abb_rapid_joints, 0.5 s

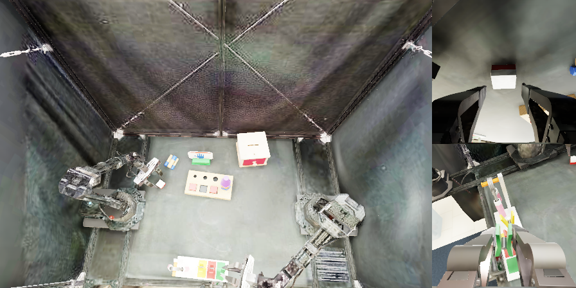R joints 47 11 14 -72 49 -65, -258 -24 203, 12 85 -51, 93 -28 -23, 19. L joints 72 -7 59 -37 51 -47, 137 314 37, -26 -41 -88, 82 -57 2, 46. Camera -231 -4 1239, 44 2 -90, 3 -100 -1
T_ROB_R: MoveAbsJ [47.4,11.4,14.3,-71.5,48.6,-65.0], vmax, fine, tool0;
T_ROB_R: g_MoveTo 18.6;
T_ROB_L: MoveAbsJ [72.4,-7.3,59.4,-36.7,51.1,-47.2], vmax, fine, tool0;
T_ROB_L: g_MoveTo 46.0;

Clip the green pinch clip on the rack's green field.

T_ROB_R: MoveAbsJ [44.5,11.8,20.7,-82.9,40.5,-70.5], vmax, fine, tool0;
T_ROB_R: g_MoveTo 0.3;
T_ROB_L: g_MoveTo 47.1;
